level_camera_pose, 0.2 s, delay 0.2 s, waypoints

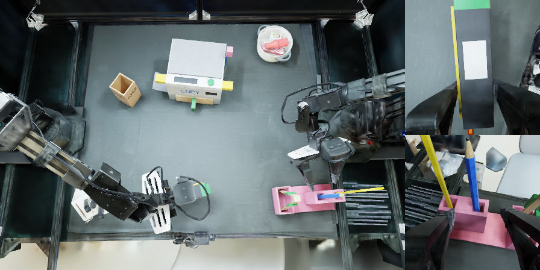R 324 772 67, 27 41 -87, -95 0 -30, 57. L -88 828 30, 36 93 11, 28 0 -96, 40. Camera 906, 0 97 25, 100 0 0
R581693267527541413405500470057 L478707257536593511528500404040

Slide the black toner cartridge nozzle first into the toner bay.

R580692269526542413404500472058 L478707257536593510527500404020
